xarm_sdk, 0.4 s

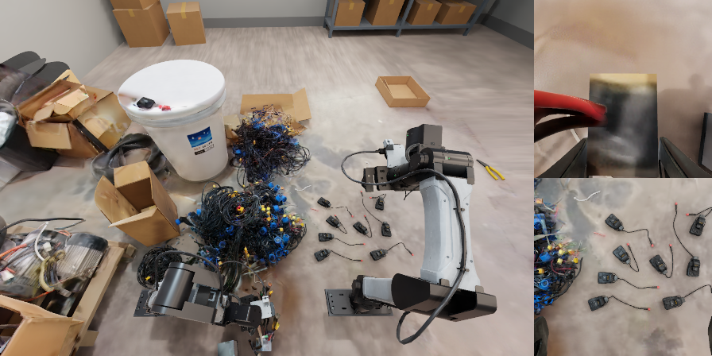R 275 -366 514, 49 -1 -87, 1 -100 1, 98. L -16 11 89, 11 -52 -85, -98 -19 -1, 42. Camera -112 -26 1025, 62 1 -78, 0 -100 -1
right.set_servo_cartesian([275.0, -366.0, 513.7, 179.1, -29.4, 1.0])
right.set_gripper_position(849)
left.set_servo_cartesian([-15.5, 11.4, 88.9, -179.0, -32.1, -79.6])
left.set_gripper_position(362)

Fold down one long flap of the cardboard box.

right.set_servo_cartesian([275.1, -366.1, 514.0, 179.1, -29.4, 0.9])
right.set_gripper_position(850)
left.set_servo_cartesian([-15.7, -3.2, 154.2, -180.6, -35.8, -78.5])
left.set_gripper_position(501)
